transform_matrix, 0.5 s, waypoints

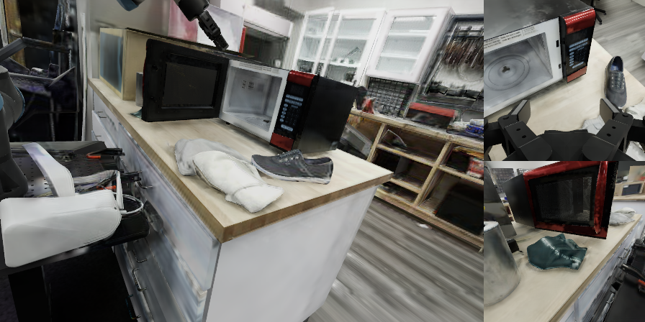R 557 3 309, 66 -33 -67, -45 -90 0, 85. Camera 130 -659 267, 62 69 -37, 78 -60 19
matrix: 0.601 -0.446 0.663 0.557 -0.301 -0.895 -0.329 0.003 0.740 -0.002 -0.672 0.309; gripper: 0.085

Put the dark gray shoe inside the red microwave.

matrix: 0.593 -0.481 0.646 0.606 -0.327 -0.877 -0.353 -0.152 0.736 -0.002 -0.677 0.186
